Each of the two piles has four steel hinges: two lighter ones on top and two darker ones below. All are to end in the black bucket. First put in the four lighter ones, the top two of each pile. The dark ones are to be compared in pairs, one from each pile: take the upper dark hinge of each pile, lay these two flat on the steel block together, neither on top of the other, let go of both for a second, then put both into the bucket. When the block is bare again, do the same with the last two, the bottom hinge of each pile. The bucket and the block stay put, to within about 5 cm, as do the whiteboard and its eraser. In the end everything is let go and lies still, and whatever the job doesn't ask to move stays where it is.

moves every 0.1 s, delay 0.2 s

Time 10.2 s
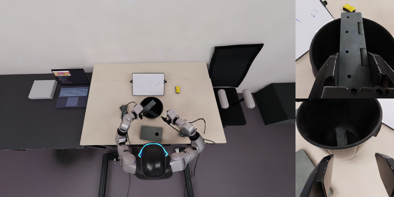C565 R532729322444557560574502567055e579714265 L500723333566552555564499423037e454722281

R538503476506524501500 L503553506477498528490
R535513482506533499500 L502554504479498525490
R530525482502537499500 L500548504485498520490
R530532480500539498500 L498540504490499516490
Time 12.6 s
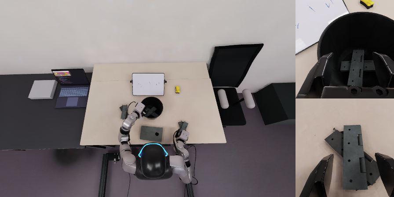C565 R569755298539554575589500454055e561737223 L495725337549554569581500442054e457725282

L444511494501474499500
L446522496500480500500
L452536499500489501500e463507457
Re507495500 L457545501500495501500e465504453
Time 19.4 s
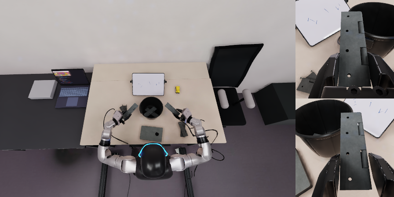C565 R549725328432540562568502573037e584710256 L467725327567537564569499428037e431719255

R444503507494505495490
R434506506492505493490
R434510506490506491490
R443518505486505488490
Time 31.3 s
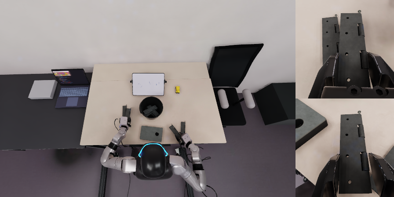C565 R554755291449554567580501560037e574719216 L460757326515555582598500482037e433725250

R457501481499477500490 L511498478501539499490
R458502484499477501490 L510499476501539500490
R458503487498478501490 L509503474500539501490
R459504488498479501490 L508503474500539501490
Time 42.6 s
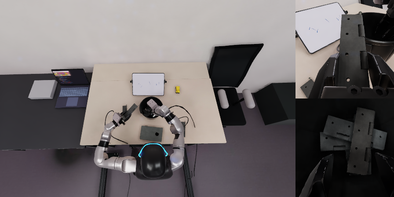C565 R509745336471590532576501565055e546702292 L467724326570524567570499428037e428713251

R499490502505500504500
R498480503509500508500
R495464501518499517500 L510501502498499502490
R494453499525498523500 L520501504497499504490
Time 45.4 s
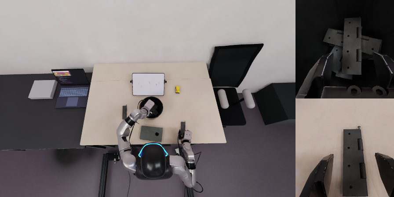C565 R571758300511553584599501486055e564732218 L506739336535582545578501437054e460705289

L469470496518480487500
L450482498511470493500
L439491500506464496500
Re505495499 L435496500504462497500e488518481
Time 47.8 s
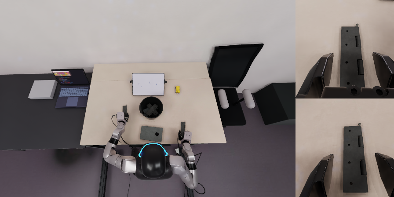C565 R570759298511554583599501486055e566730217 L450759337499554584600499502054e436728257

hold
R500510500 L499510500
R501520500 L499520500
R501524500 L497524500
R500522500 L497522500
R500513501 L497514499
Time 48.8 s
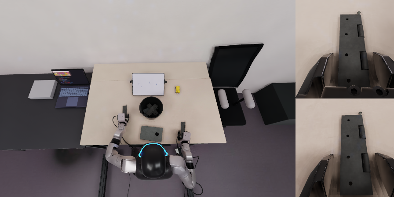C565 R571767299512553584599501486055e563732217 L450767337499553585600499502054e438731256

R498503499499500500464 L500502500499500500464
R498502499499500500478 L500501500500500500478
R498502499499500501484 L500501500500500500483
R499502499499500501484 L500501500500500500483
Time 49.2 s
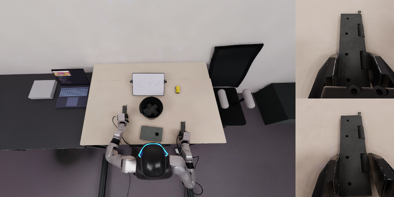C565 R571767299512553584599500485037e563732217 L450767337499553585600499502037e438731256

R499502499499500501484 L500501499499500500483
R499502499
hold
R500492499 L501492499
R500483499 L500483500
R500476499 L501475500
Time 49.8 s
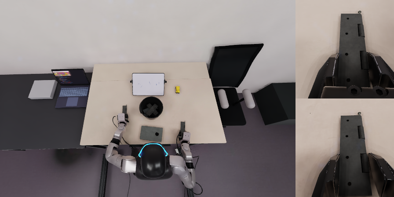C565 R571767299512553584599501485037e563732217 L450767337499554584600500502037e438731256

R502469503503500499490 L500468503503499499490
R503473506505500498490 L501473505504499499490
R503482506505501498490 L501483505504500499490
R503489506504501499490 L500489505503500499490
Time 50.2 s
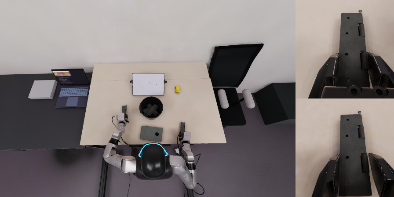C565 R570762297510558581599502487037e565731217 L450762335498556583600501501037e436728256

R503490506504501499490 L499490505503499499490
R503490505504501499490 L499490505503499499490
R503489506505501498490 L499490504504499499490
R502491505505500499490 L499492504503500499490
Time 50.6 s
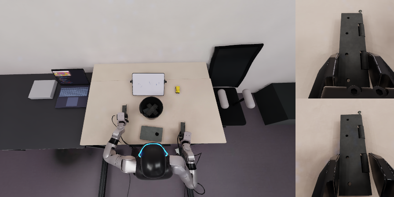C565 R570761297510558581599501486037e565731217 L450761336499556583600500501037e436728257

R502494504 L500494503
R501497502
hold
hold
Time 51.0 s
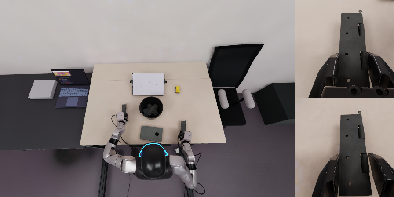C565 R570759298511554583599501486037e565730217 L450759337499554584600500501037e436727257

hold
hold
hold
R492500498500494500490 L503500494500507500490
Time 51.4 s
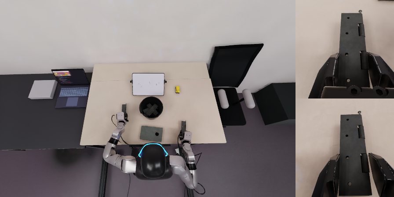C565 R571759298511554583599501486037e566730217 L450759337499554584600499502037e435727256

R484499495500488500490 L508500489500514500490
R473498492500480500490 L515499479500526500490
R465495492500474500490 L523498474501535500490
R459495491501469500490 L525497470501539500490
R456495490501467501490 L527497468501541500490
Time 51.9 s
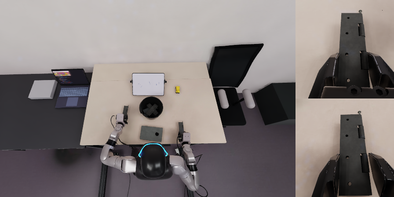C565 R566759296501555584600501498037e567727215 L452758333512554583599499486037e433724254

R455495488501467501490 L526499466500541500490
R455495488501467501490 L522501466500540500490
R455495486500467501490e518486513 L521503465499540500490
R456496486500467501490e519488518 L520503464499540501490
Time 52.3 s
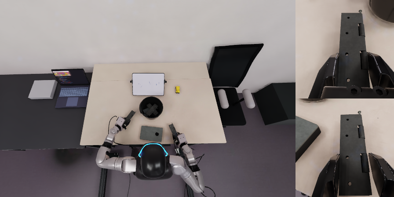C565 R550757292466554576591501541037e572720215 L462756322554552566577500437037e429718250

R456496485500467501490 L521503465499540501490
R456496486500467502490 L523504466499539501490
R455500487499467501490 L534507473498533501490
R454503489498467501490 L544509480498528501490
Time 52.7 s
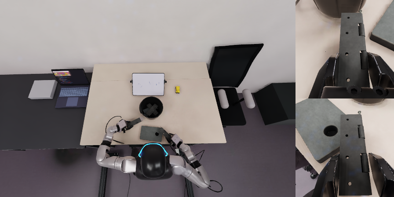C565 R535755288438554556567500574037e578717222 L470754311579552533538501407037e430718253

R457510490496471500490 L554510486497525501490
R462515490495474499490 L558511487497524502490
R470519491495479499490 L548517489496519502490e525521524
R477521493496483499490 L536523490496514502490e525520518
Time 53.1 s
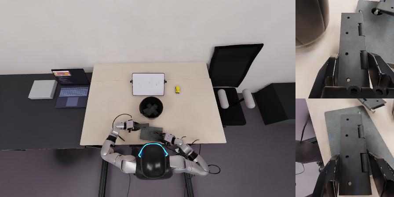C565 R518754287420552529533498595037e581722236 L487755306586551504503503400037e435722261

R488520494496491499490 L517523494497507502490
R495515496498496499490 L505519497499503503490
R499508498 L501511497
R499503500 L502506497
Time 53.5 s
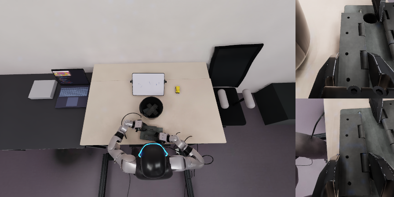C565 R511760285416553512515501599037e578727245 L498761304585552490488501401037e442728267

L503503496
L503503496
R500501500499500500516 L503503496498501500515
R500501500499500500516 L503503496498501500515
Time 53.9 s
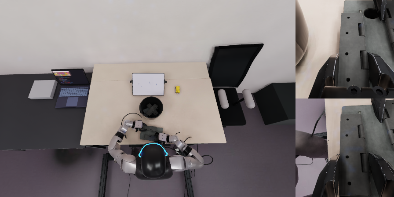C565 R511761285416553512514501599037e578728245 L498762304584553490487501401037e443728268

R500500500499501500511 L502503497498500500511
L501503498
L500502498
L500502498
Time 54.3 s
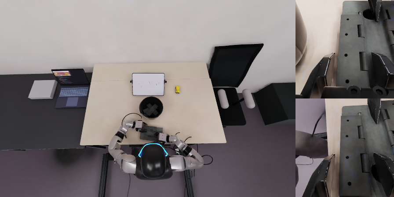C565 R511762284416553511514501599051e578728245 L499762304584553489486501401050e443729268

L500502498
R500497500 L500499499
R500494500 L500496499
R500488500 L499489499
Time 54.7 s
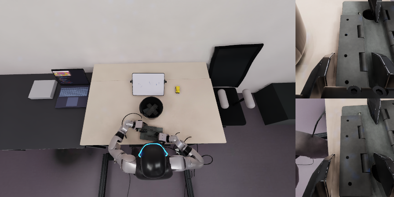C565 R511762284416553511515502599051e578728245 L499762304584553489487500401050e443729268

R500483501 L499483500
R500484501 L501482502
R500487501 L502482504
R500492501 L501487504
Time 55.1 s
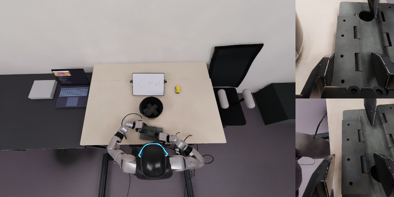C565 R511758284416554511515503599051e579726246 L499760302583554487486497401050e442727267

R499496502 L500491504
R499498502 L500493504
R500498502 L500494505
L500494505
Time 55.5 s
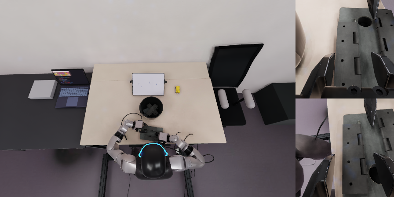C565 R511756284416554511515503599051e579726246 L499758302583554487486497401050e441726267

L500494505
L500495503
L500497502
L500498501
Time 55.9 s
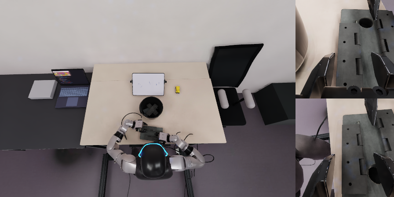C565 R511756284416554511515503599051e579726246 L499757303584553488487498401050e441726268

hold
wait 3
R500509499 L499507501
R501517499500499500500 L499515503500501500500
R501521499 L498520503
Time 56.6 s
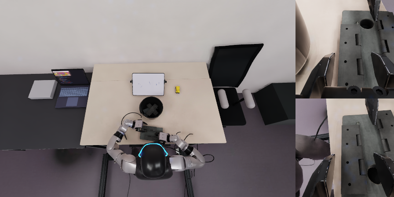C565 R511755285416553511515502599051e579726246 L499756303584553488487500401050e441726268

R501520498 L497521500
R501513498 L497514499
R501508498 L498509497
R500504498 L499507496
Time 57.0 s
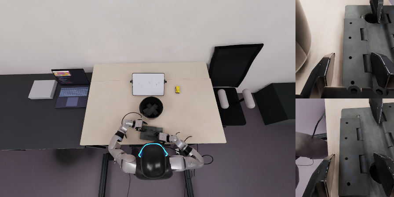C565 R511760285416553512514501599051e578727245 L499760305585552489487501401050e443728268

R500503498 L500506496
R500502498499500499469 L499505496499501501469
R500502498499500499469 L500505496499501501469
R500502498499500499481 L500504498499501501481
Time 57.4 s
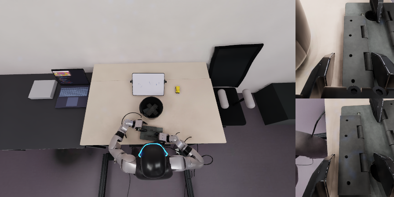C565 R511762285416553511514501599045e578728245 L499761305585552489486501401044e443729268

R500502499499500500483 L499504498499500501483
R501502499499500500484 L499504499499500501483
R501502499499500500484 L499503499499500501483
R501502499 L499503499
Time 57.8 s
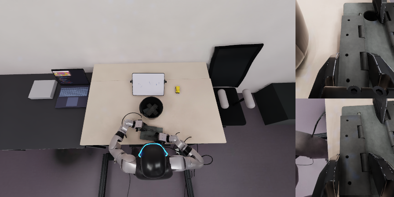C565 R511762285416553511514501599037e578728245 L499761304585552488485501401037e444729268

R501502499 L499503499
R502495499 L498496499
R502489499 L497488499
R512472500500503502490 L485470499499496497490
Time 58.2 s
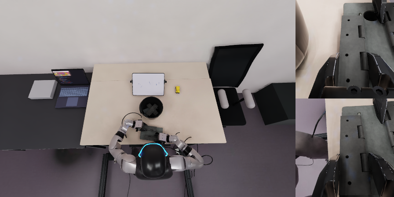C565 R511762285416553511514501599037e578727245 L499761304585552488485501401037e443728268

R520456502502505506490 L476452501499494492490
R529441504505508511490 L468435503501491486490
R534433507508509515490 L465429504502490483490
R536435516510511515490 L464435511504483484490
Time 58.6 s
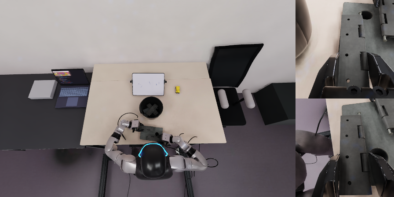C565 R518755283417554513520506598037e581721241 L491754303585552491492496400037e438724264

R536437527512512513490 L468441520505478484490
R534451545511515510490 L475453532506470486490
R531462557509517509490 L479460541508464488490
R529471566507519508490 L481465545508461490490
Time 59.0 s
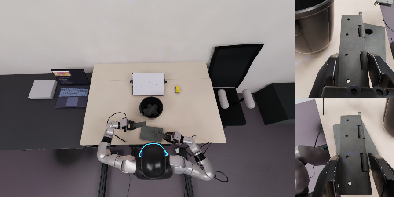C565 R531738287414542528533505594037e584712232 L477738307591540512515496401037e430716257

R530479567505520507490 L480466546509461491490
R530482566504520507490 L484469537508469492490
R530483564504520506490 L487474528508476494490
R525486550503517505490 L493479516506487496490
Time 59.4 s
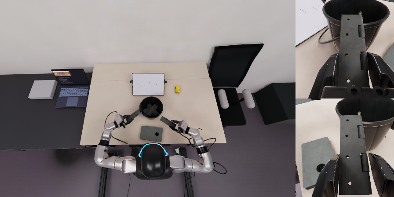C565 R541729309419532549552501586037e585713241 L470731321578531554557497418037e428713252

R520489537503513504490 L497482508505495498490
R511491520503507503490 L500485503504499498490
R506489511504503501490 L500485503505500498490
R503489505504501500490 L500485503505500498490
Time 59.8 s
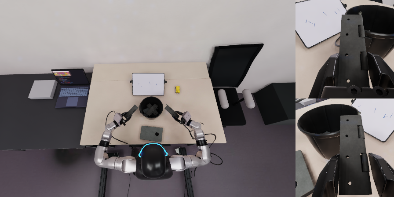C565 R548727325427529562566504575037e584714251 L467729326570528566569497428037e428713251

R502486505505501500490 L500485503505500498490
R501485505505500501490 L500488503504500499490
R501485505505500501490 L500492502503500499490
R501487504505500501490 L500496501
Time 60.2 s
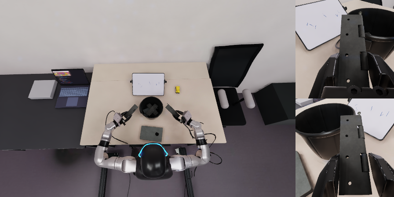C565 R549729326428529563567505574037e584715251 L467727326570527566569497428037e428713251

R500492502503500501490 L499498500
R500494501
R500497500
hold
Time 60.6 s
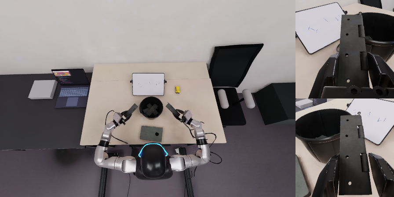C565 R549725327428526565567503574037e584714252 L467725327570524567569499428037e428713251

hold
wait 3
L510500502498499502490
L519500504497498504490
L541502506493497507490
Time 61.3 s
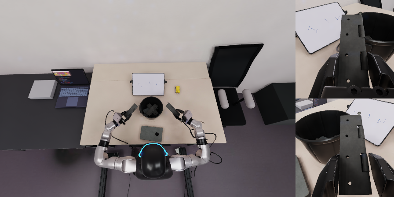C565 R549725327428526565567503574037e584714252 L467725327570524567569499428037e428713251

L555506507489496509490
L566508507487495511490
L566515506484494513490
L559521505482495516490
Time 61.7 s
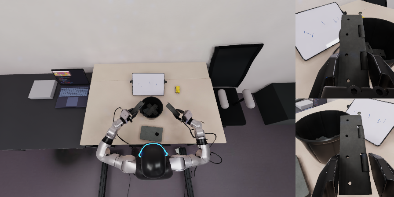C565 R549725327428526565567503574037e584714252 L479721330566530569572500431037e430713259

L550525505480495518490
L529536506476496522490
L515543504473498525490
L502544505474498525490
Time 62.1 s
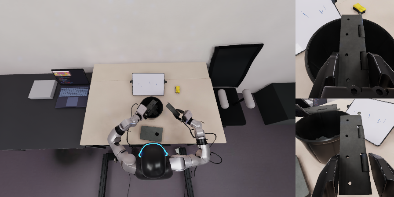C565 R549725327428526565567503574037e584714252 L504725333555554564576498435037e447712281

L499542503476499523490
L496532502483500517490
L494522503490499512490
L495511502497500508490
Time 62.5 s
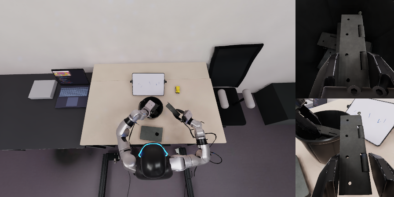C565 R549725327428526565567503574037e584714252 L509738334539582543577497436037e460706289

L499503501500501505490
L500498501502502504519
L501498501502502503519
L501498501502502503514
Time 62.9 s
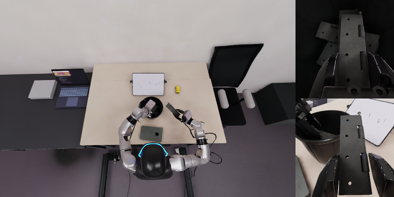C565 R549725327428526565567503574037e584714252 L507743335533587537578497438037e464705290

L501499500502502503500
L500500500501501503500
hold
hold
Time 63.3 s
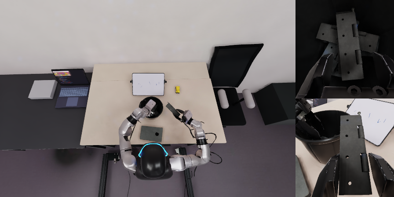C565 R549725327428526565567503574037e584714252 L507742335533587538578498437054e464704290

hold
hold
L501492501504500497500
L502485502508500493500
R491501502499501498490 L504470500517501484500
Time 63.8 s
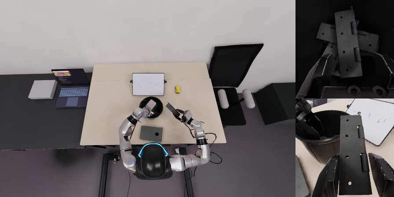C565 R549725327428526565567503574037e584714252 L507742335531587539577501437054e463704290

R482501503497502497490 L504460497524501478500
R462502506494503493490 L495455494526502476500
R448503507490504491490 L488455491525503478500
R438506507487505489490 L467466491519502483500
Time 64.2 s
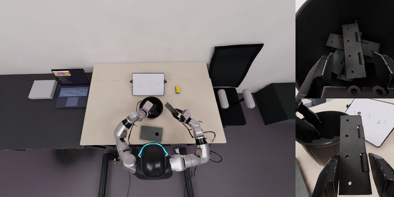C565 R545724329430528566569501572037e583714255 L505734336543572555579501438054e454708286

R436513506484506488490 L453477490514502488500
R442520505483505486490 L442485491511502491500
R448524504481505484490 L442487491510502492500
R468535504477504479490 L455487494509502494500
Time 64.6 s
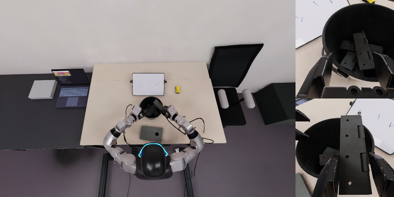C565 R523721333437541566573501568037e575713271 L490727333553552567579499438054e438712273

R482541503474502476490 L468486497508502495500
R496544504475502476490 L483489500506501497500e496502488
R499542502476501478490 L491493501504500498500e499504495
R503532502483501483490 L497495501
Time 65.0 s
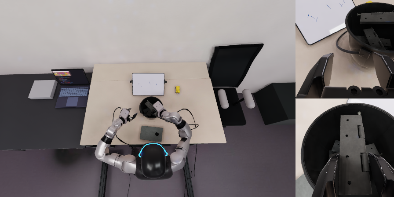C565 R510730335451569554575502566037e560709287 L475725330558543569577498437054e430709259

R505522502490501487490e486481507 L496499500
R505512501496500492490e495487503 L496500500
R500505500499499496490 L497500500
R497502499500498498520 L497499500
